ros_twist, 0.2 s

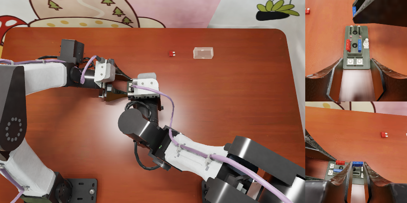R 308 9 72, 97 4 -23, 6 -100 7, 18. L 314 71 18, -2 -97 -24, -100 1 2, 48. Camera 103 -9 675, 24 0 -97, 1 -100 0

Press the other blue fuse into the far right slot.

right_twist: {linear: {x: 0.007, y: 0.005, z: -0.010}, angular: {x: 0.01, y: -0.18, z: -0.08}}
right_gripper: {position: 0.003}
left_twist: {linear: {x: 0.000, y: 0.000, z: 0.000}, angular: {x: 0.00, y: 0.00, z: 0.00}}
left_gripper: {position: 0.038}
